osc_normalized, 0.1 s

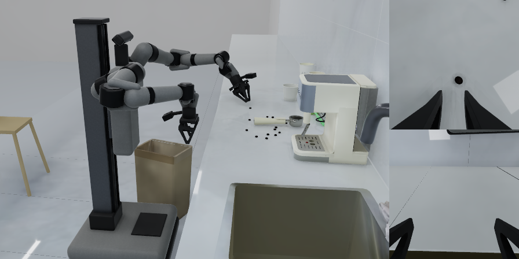R 308 -190 -15, 0 -1 -100, 3 100 -1, 89. L 556 220 42, 52 -31 -80, -52 -85 -1, 24. Camera 484 -1691 573, -9 93 -34, 99 10 0

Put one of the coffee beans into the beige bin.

[0.000, 0.000, 0.000, 0.000, 0.000, 0.000, -0.97, -0.001, 0.001, -0.002, 0.000, 0.000, 0.000, 0.47]
